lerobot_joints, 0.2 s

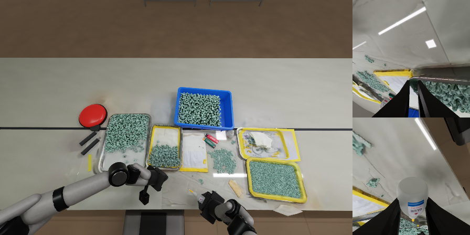R joints -78 63 -122 -91 -124 4 15, 290 -290 59, 25 36 -90, -82 57 0, 29. L joints -48 18 -71 -88 -81 -41 -25, 381 -122 72, 7 -50 -86, 52 76 -40, 10. Camera 338 -176 791, 45 0 -89, 1 -100 0
{"right_j1.pos": -78.1, "right_j2.pos": 63.3, "right_j3.pos": -122.4, "right_j4.pos": -91.1, "right_j5.pos": -124.2, "right_j6.pos": 3.7, "right_j7.pos": 14.7, "right_grip.pos": 33, "left_j1.pos": -48.4, "left_j2.pos": 18.4, "left_j3.pos": -71.2, "left_j4.pos": -88.3, "left_j5.pos": -80.7, "left_j6.pos": -41.3, "left_j7.pos": -25.0, "left_grip.pos": 11}

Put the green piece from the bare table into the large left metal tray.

{"right_j1.pos": -78.6, "right_j2.pos": 63.1, "right_j3.pos": -122.3, "right_j4.pos": -91.9, "right_j5.pos": -123.7, "right_j6.pos": 2.8, "right_j7.pos": 14.3, "right_grip.pos": 21, "left_j1.pos": -47.3, "left_j2.pos": 17.1, "left_j3.pos": -70.3, "left_j4.pos": -86.2, "left_j5.pos": -85.3, "left_j6.pos": -42.7, "left_j7.pos": -16.9, "left_grip.pos": 7}
